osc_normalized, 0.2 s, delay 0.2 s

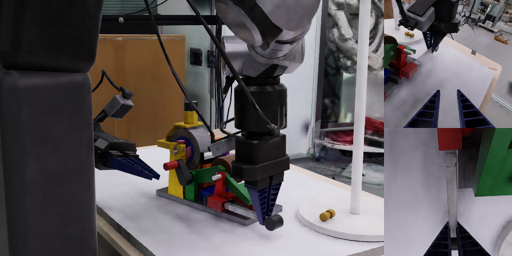R 284 -163 30, -1 2 -100, 96 28 0, 10. L 137 -23 94, 52 -82 -24, -79 -56 25, 25. Camera -261 -909 385, 47 86 -21, 88 -48 0

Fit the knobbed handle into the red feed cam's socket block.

[-0.004, 0.015, -0.003, 0.000, 0.000, 0.000, 1.00, 0.000, 0.000, 0.000, 0.000, 0.000, 0.000, 0.50]
